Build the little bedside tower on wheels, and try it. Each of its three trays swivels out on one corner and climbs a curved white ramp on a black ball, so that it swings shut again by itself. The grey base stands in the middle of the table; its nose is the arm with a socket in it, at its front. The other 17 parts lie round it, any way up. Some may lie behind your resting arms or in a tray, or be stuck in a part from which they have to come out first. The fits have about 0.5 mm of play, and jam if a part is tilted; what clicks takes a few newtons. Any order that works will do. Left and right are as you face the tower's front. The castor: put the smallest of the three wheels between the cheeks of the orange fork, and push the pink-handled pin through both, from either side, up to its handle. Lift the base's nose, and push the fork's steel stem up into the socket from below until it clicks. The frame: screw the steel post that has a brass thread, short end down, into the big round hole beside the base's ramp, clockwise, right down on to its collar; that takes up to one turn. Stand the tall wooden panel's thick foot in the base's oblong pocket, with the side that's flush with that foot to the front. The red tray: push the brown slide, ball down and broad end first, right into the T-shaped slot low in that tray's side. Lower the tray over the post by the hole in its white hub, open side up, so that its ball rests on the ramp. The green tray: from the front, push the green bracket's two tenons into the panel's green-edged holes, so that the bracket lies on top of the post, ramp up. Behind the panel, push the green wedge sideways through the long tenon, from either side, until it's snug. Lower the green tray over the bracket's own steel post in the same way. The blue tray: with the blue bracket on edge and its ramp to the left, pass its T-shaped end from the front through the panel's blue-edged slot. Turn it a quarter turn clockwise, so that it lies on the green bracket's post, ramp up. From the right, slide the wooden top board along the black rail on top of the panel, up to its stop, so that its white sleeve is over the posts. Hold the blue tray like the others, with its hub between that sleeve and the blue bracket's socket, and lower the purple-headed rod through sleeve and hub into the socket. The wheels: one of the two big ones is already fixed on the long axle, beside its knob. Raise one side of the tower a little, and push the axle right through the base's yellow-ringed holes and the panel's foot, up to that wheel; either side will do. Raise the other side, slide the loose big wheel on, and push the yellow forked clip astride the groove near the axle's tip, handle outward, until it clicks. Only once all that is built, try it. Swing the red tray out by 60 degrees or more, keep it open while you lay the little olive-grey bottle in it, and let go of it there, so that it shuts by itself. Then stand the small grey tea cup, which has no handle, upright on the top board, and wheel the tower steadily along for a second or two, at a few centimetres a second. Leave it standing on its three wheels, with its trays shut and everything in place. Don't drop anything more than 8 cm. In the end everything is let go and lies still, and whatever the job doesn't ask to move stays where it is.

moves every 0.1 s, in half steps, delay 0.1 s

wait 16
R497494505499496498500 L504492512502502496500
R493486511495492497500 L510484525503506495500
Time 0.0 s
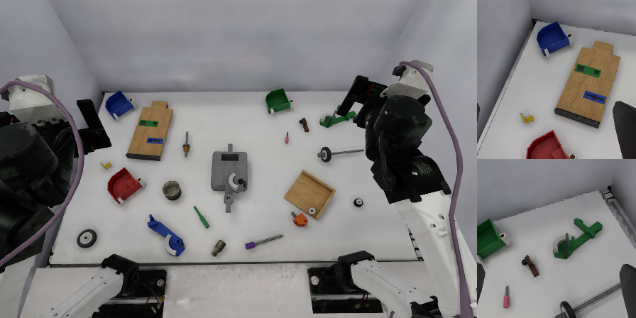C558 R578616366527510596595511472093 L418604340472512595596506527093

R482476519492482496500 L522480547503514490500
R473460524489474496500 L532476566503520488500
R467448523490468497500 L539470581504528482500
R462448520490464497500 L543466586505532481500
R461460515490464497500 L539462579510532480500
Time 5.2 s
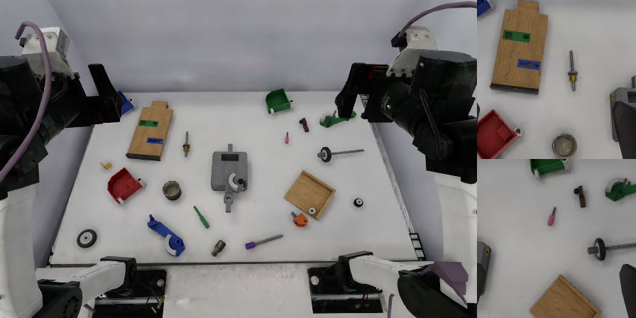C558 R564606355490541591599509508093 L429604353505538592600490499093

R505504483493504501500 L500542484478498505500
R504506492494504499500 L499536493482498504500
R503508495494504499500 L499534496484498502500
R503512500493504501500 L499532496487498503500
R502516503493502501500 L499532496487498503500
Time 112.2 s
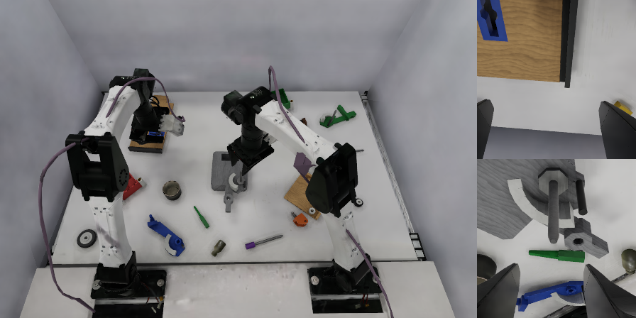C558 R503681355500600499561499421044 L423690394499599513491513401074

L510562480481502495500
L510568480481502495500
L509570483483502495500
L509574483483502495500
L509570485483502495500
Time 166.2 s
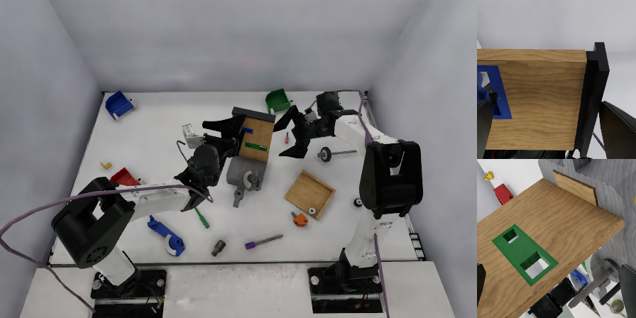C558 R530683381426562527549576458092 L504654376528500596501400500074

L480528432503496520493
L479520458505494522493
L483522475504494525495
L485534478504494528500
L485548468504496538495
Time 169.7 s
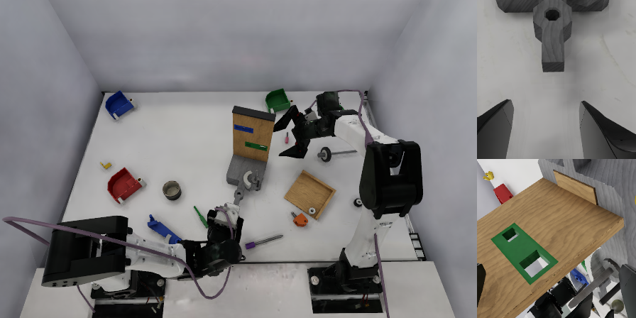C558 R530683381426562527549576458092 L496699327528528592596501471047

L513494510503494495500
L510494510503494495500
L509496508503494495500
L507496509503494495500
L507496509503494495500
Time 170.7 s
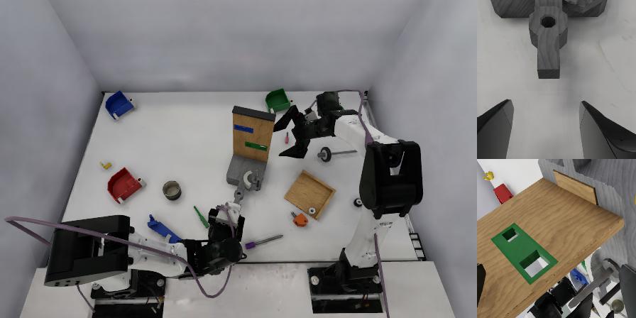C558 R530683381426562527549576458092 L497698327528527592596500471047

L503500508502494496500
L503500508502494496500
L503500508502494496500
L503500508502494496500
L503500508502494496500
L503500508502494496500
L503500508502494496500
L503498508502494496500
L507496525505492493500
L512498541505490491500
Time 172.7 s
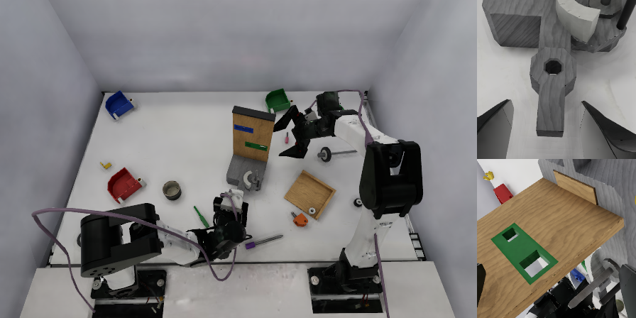C558 R530683381426562527549576458092 L500701338523525594597498476047

L510500510
L508498507
L507498499500504500478
L505498493498508504478
L505498493498508504461
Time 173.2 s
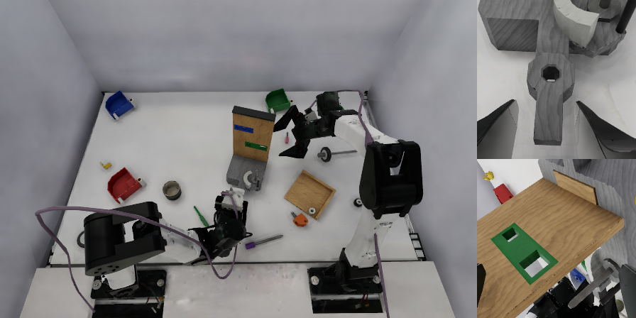C558 R530683381426562527549576458092 L501701340524525594597498476033

L503498495500506503475
L499498496500504503485
L499498496500504503485
L499498496500504503485
L499498496
L499498496
L499498496
L499498496
L499498496
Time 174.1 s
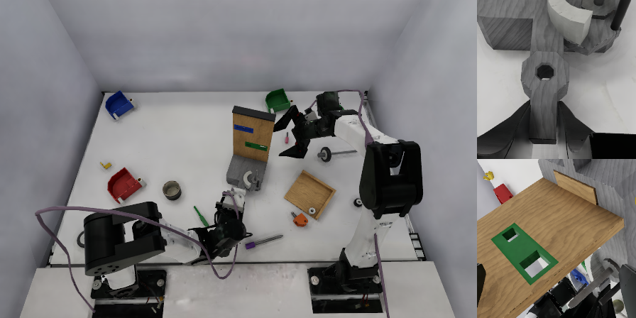C558 R530683381426562527549576458092 L501701339526526593596499474016

L498498497
L498498497
L496498498
L496498498
L496498498
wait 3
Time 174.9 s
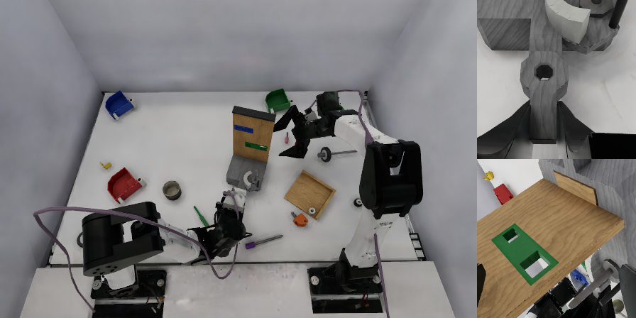C558 R530683381426562527549576458092 L501701339527526593596500472016

hold
L477502493500490500490
L453506486500484503490
L442504487501480502490
L437504494502474503490
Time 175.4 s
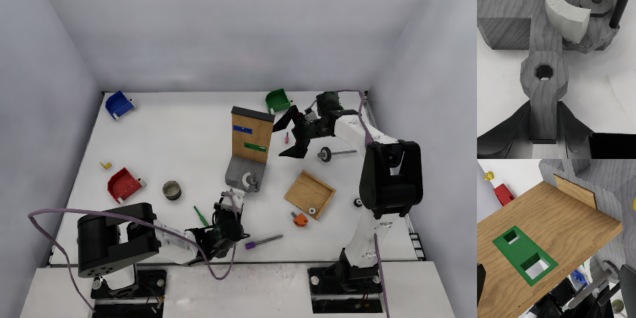C558 R530683381426562527549576458092 L499701337527528592596500472016

L437504504504468502490
L435502508507466502490
L424502517507460502490
L413502523507456502490
L417502524508456504490
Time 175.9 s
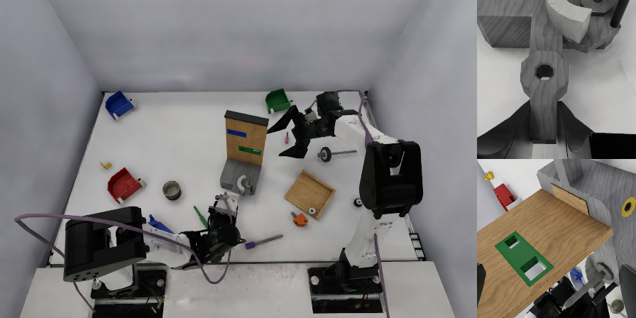C558 R530683381426562527549576458092 L496701335525529592597499474016

L413502525510454503490
L411500527511454504490
L414500527511456504490
L420500525511458504490
L429500526512462506490
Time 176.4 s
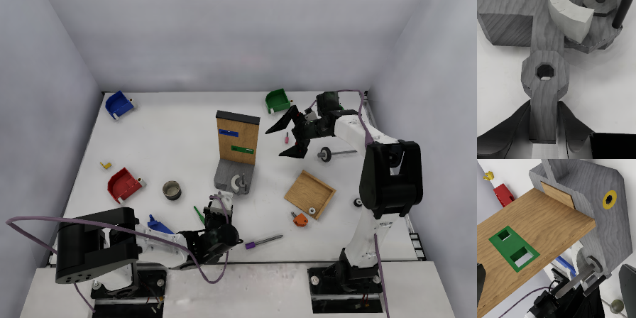C558 R530683381426562527549576458092 L492701335519530593598498480017

L441500526511466504490
L450498527511468504490
L457498526511470504490
L461498528510472503490
L468496530510472503490
L470496529510474503490
L470496529510472503490
L470496529510474503490
L470496529510472503490
L470496529510474503490
L470496529510474503490
L470496529510474503490
L470496529510474503490
L470496529510474503490
L470496529510474503490
L468496528510474503490
L469496525510476503490
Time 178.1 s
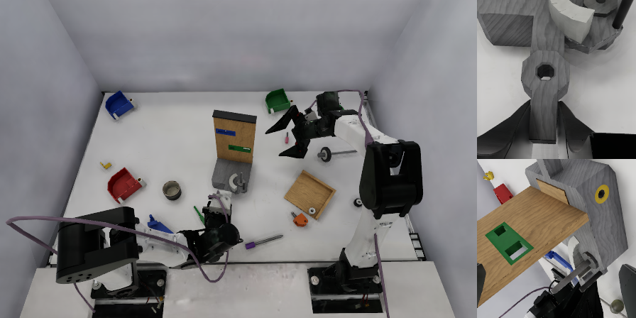C558 R530683381426562527549576458092 L491701336516530594599498484017

L468496518508480501490
L471496512508482501490
L473496511507482502490
L473496511507482502490
L473496511507482502490
L471496512507482502490
L471496512507482502490
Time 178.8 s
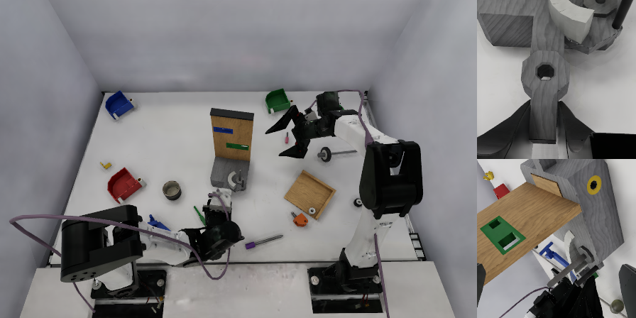C558 R530683381426562527549576458092 L490701338514529595599498486016

L473496511507484502490
L475496510507484502490
L475496510507486502490
L475496510507486502490
L476496509507486502490
L476496509507486502490
L476496509507486502490
L476496509507486502490
L476496509507486502490
L476496509507486502490
L478496507507488502490
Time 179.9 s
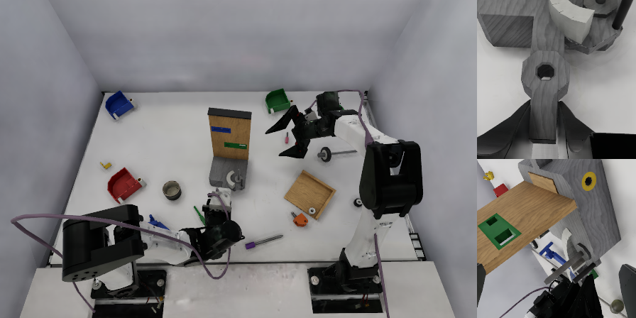C558 R530683381426562527549576458092 L489701338511528595599498489017

L482496504505492503490
L487496503504494502490
L491496502
L493496501
L493496501
L493496501
L493496501
L493496501
L493496501
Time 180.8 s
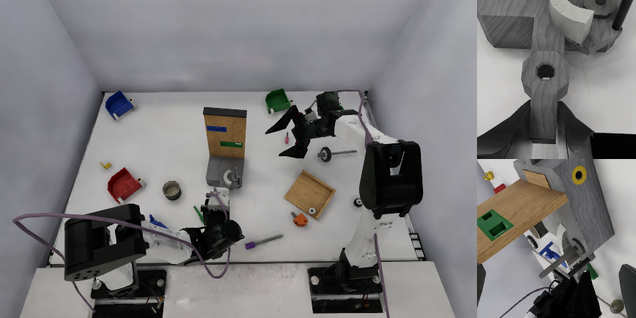C558 R530683381426562527549576458092 L488701339507527596600498493017

L494496499
L494496499
L497496500501500502518
L499496498501502502518
L499498498501502502517
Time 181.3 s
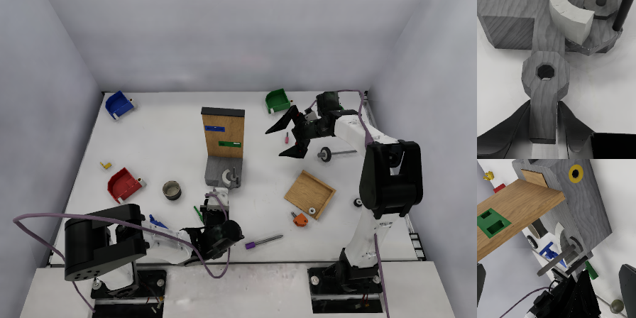C558 R530683381426562527549576458092 L486701340504525597600499496024

L514504492496510498500
L518506491494514499500
L523508490493514498500
L523508490493516498500
L523508490493516498500
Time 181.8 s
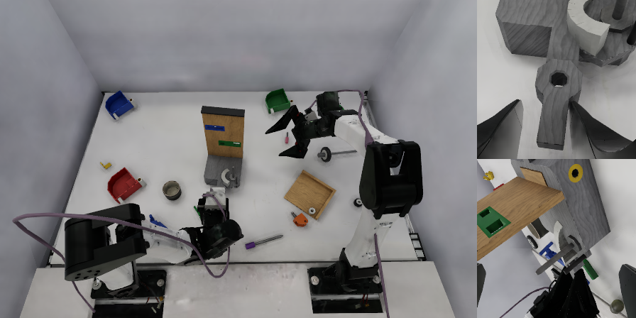C558 R530683381426562527549576458092 L484700340499523597600500500033

L523510490493516498500
L523510490492516499500
L524510489492516499500
L524510489492516499500
L525510490492516499500
L525510490492516499500
L524510489492516499500
L525510490492516499500
L524510489492516499500
L524510489492516499500
L524510489492516499500
L525510490492516499500
L541502465489522496500
L558494441487526493500
L563492435485528491500
L559480423482528494500
L541474419480522498500
L531474430471522502500
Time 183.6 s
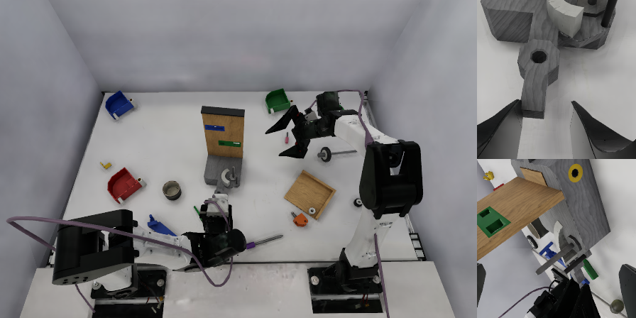C558 R530683381426562527549576458092 L487698335504523597600498497034

L527478441465524504500
L517492456460524511500
L513504459454528513500
L506494449445532518500
L496480440436536520500
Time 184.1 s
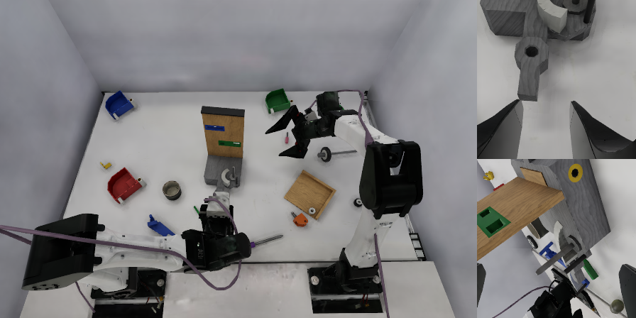C558 R530683381426562527549576458092 L488689329507532595600498493034

L481474444433536522500
L464482452433534528500
L448506472433532538500
L443520489433534545500
L464526483443532535500
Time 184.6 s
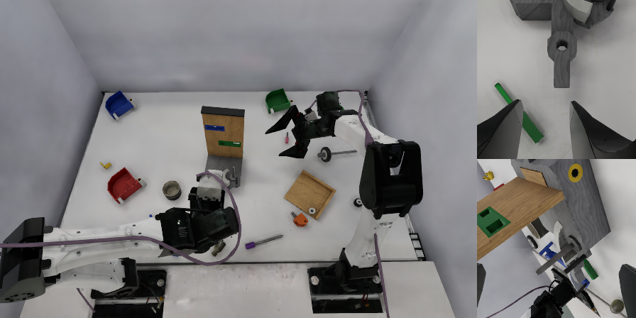C558 R530683381426562527549576458092 L482680329508552585599503489034

L472522487447536527500
L477518493448540521500
L469512509448538518500
L466504514452540513500
L472504509452548507500
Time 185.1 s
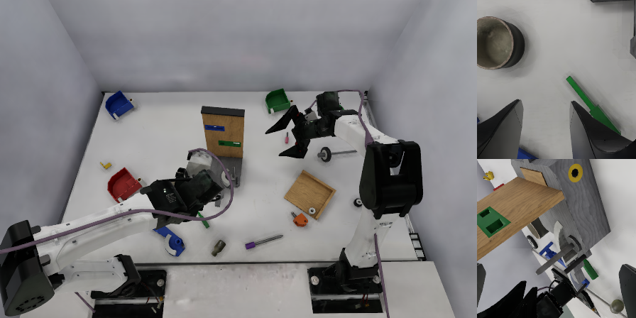C558 R530683381426562527549576458092 L465681338493571570597523487034

L472504507451552503500
L499502496459548497500
L502502496461550493500
L498510497461552493500
L478514505457550493500
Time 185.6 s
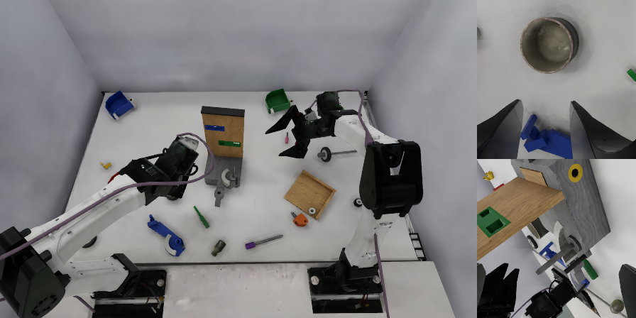C558 R530683381426562527549576458092 L451681344491582557593528475034

L496510501465544492500
L500512497464548487500
L496516495465550484500
L477518500464548483500
L493514498471544482500
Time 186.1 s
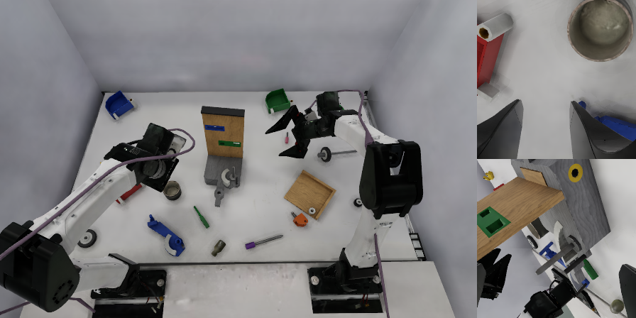C558 R530683381426562527549576458092 L437684347489590542588528462034

L499514496473548475500
L498512497476550470500
L477514500474548467500
L496510501480544468500
L501510502485546461500
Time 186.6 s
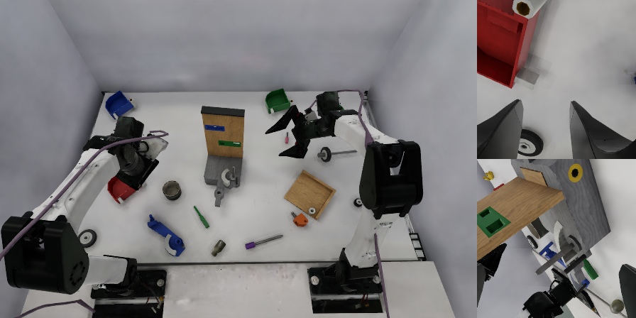C558 R530683381426562527549576458092 L421687347491596527584522451034

L500510500489548457500
L482510499491546453500
L500506503494542457500
L512508506501544453500
L520508510507544451500
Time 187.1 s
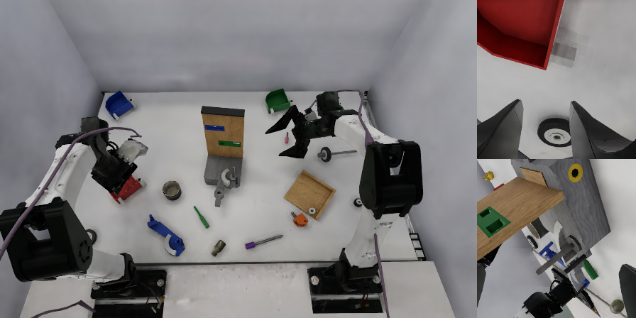C558 R530683381426562527549576458092 L407691344500599517580510441034

L517508509510538451500
L517508512511534453500
L535502518512534457500
L553504525515530460500
L562506530516526462500
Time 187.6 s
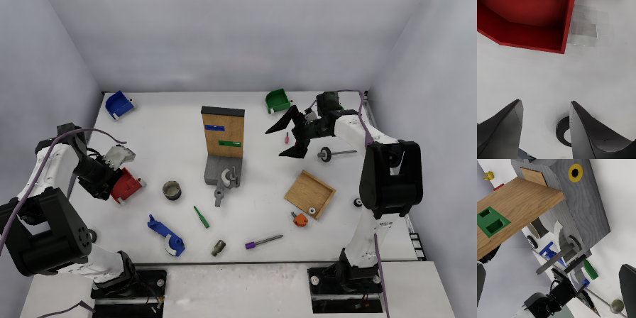C558 R530683381426562527549576458092 L399694341510599514575501434034

L568508531516522465500
L566512532516518465500
L565516530514516466500
L568520528514516466500
L568522528514516466500
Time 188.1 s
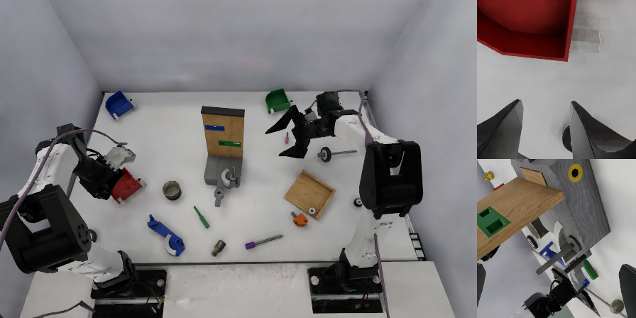C558 R530683381426562527549576458092 L399696343512598514573501432034

L569516527514516466500
L568510528514516466500
L567504526512516467500
L567504524512516467500
L567504524512516467500
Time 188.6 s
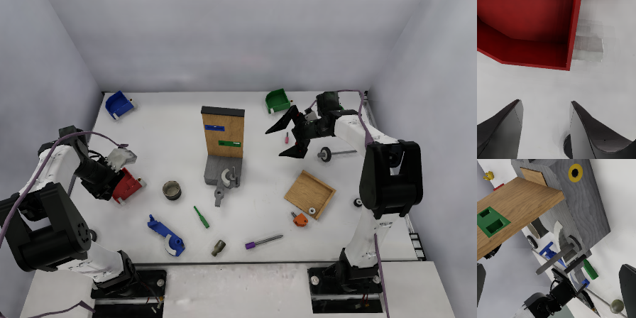C558 R530683381426562527549576458092 L399698343513598515573501432034

L567502524512516467500
L567502521512516467500
L567502521511516466500
L567502521511516466500
L569502522512516467500
L569502522512516467500
L569502522512516467500
L567502521511516466500
L500500500500500500500
hold
L507500502
L526500510504506486500
L528502513506506485500
L515502506504502492500
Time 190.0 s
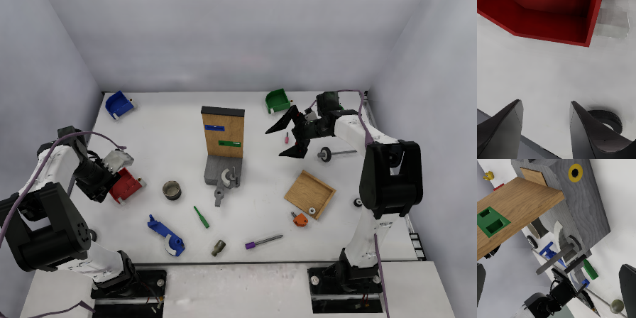C558 R530683381426562527549576458092 L394698341502599511574506433034

L508500504502500496500
L516502508504502492500
L528504513506506485500
L538506519510508480500
L542506521510508477500
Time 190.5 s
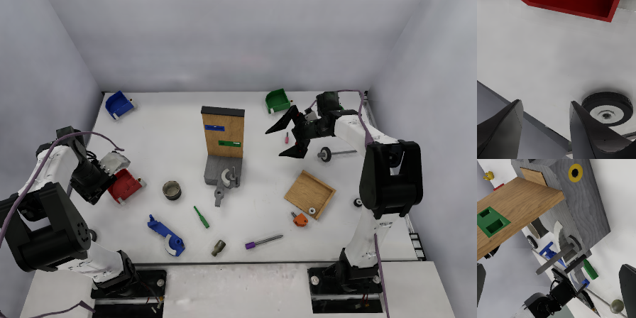C558 R530683381426562527549576458092 L389697339493599507576510435034

L545506521511508476500
L545506521510508474500
L545506521510508474500
L545506521510508474500
L546506522510510474500
L546506522510510474500
L546506522510510474500
L546506522510510474500
L546506522510510474500
L546506522511508476500
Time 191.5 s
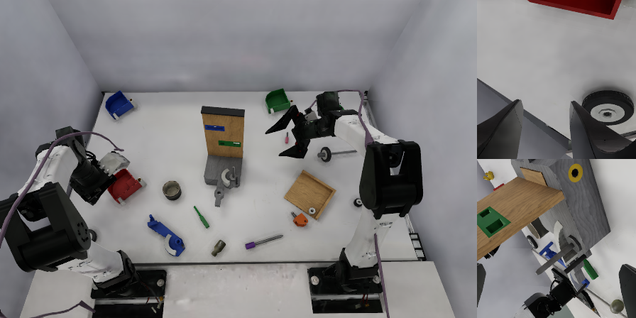C558 R530683381426562527549576458092 L389697339493599507576510436034

L545506521510508477500
L540506519508508478500
L538504519510508480500
L536504517510508480500
L536504517508508481500
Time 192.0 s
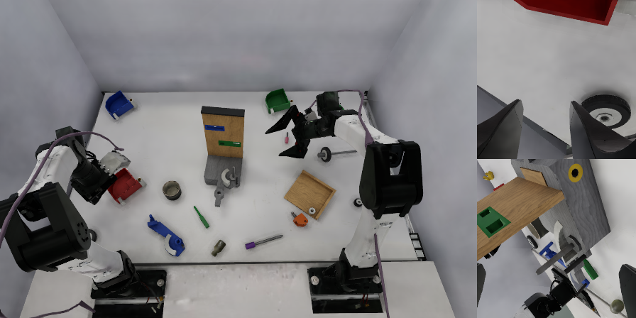C558 R530683381426562527549576458092 L390697339495600508576509436034

L536504517508508481500
L536504517508508481500
L535504516508506481500
L535504516508506481500
L535504516508506481500
L536504517508508481500
L536504517508508481500
L532504515506506482500
L528504513508506484500
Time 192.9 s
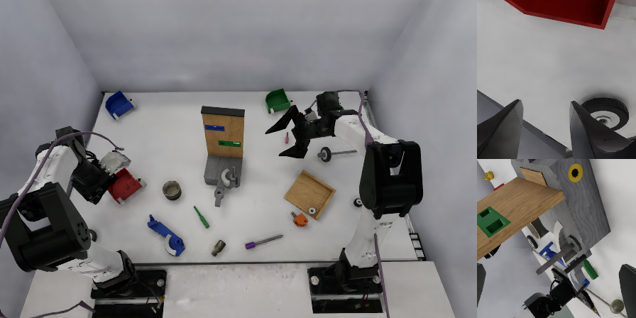C558 R530683381426562527549576458092 L391697339496600509576509435034

L528504513506506485500
L528504513506506485500
L528504513506506485500
L527504512506506485500
L528504513506506485500
L528504513506506485500
L527504512506506485500
L527504512506506485500
L527504512506506485500
L535500516508508481500
L542494518510508477500
L555484521511512469500
L566474522514516463500
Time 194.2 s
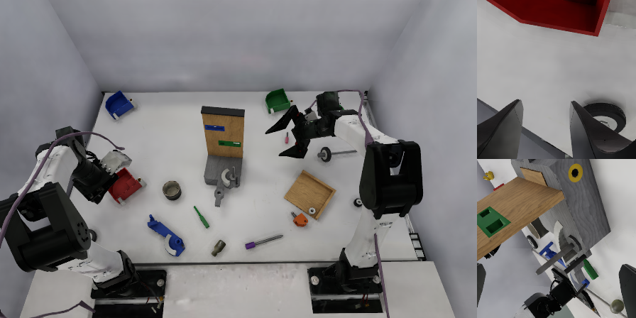C558 R530683381426562527549576458092 L392698340500599510575507435034

L575468525517518456500
L578470525517518456500
L576470522516516459500
L565484520512514467500
L552494518511510476500
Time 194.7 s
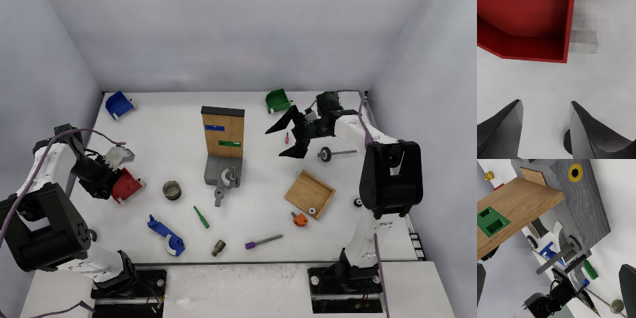C558 R530683381426562527549576458092 L400695343517597515571498430034

L544500517510508480500
L537506514508506484500
L536512513508504484500
L536518513506504485500
L534522511506504485500
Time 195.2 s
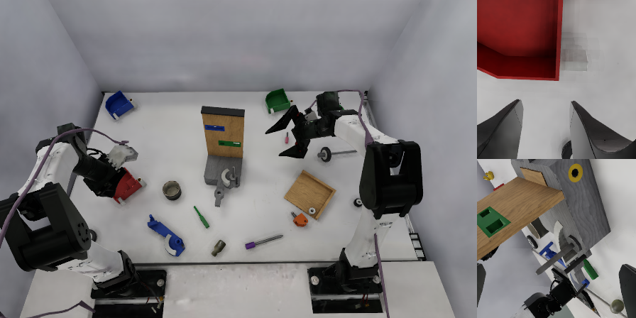C558 R530683381426562527549576458092 L403696344521596517569497428034

L531516511504502486500
L529512510504502486500
L527508509504502486500
L528506506504500486500
L528506503503500485500
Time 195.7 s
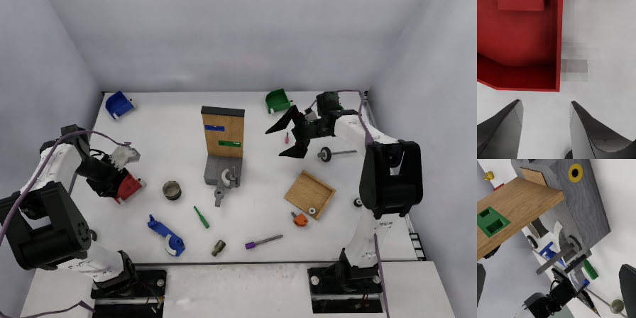C558 R530683381426562527549576458092 L404698345521596517568498427034

L528506503503500485500
L528504503503500485500
L528504503503500485500
L528504503503500485500
L528504503503500485500
L528504503502500486500
L525504503503500488500
L518502504503500490500
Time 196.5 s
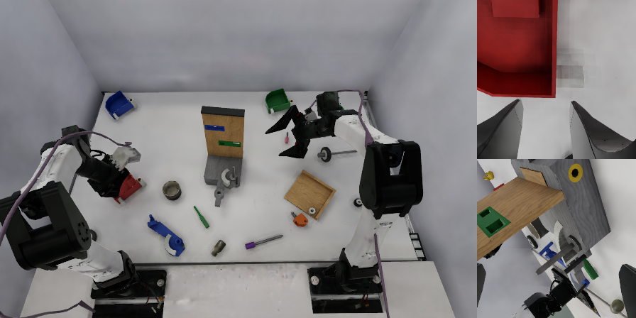C558 R530683381426562527549576458092 L405698345524596518568497427034

L514502502502500493500
L512500503502500493500
L510500503502500493500
L510500503502500493500
L510500503
L510500503
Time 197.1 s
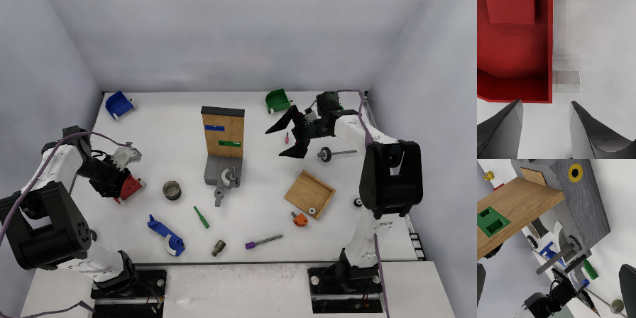C558 R530683381426562527549576458092 L406698346525595518568496427034

L510500503
L510500503
L510500503
L510500503
L508500501
L508500501
L507500502
L506500501
L506500501
L506500501
L506500501
L506500501
L506500501
L506500501
